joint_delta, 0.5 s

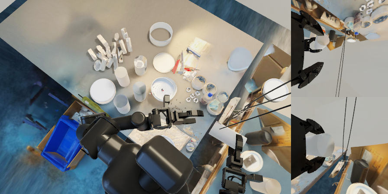R joints 37 -31 -16 -124 -115 15 -5, 419 -280 261, 92 34 -21, -16 -19 -97, 83. L joints 5 30 -36 -126 115 3 16, 388 -67 304, 64 -76 -12, 17 -1 99, 105. Camera 60 57 1280, 23 18 -96, 60 -80 0

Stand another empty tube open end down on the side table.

R582475422488575510543483 L525547570395563490562500
